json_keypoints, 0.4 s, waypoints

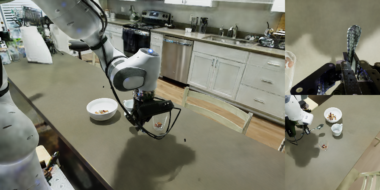R 434 -48 97, 0 12 -99, -96 27 3, 9. Camera -9 -496 609, 63 61 -49, 71 -71 2
{"arm": {"points": [434.8, -61.7, 216.0, 448.6, -51.6, 96.3, 420.3, -43.7, 97.3]}}

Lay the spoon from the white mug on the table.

{"arm": {"points": [421.4, -83.7, 141.7, 435.1, -67.4, 23.2, 415.5, -62.7, 23.3]}}
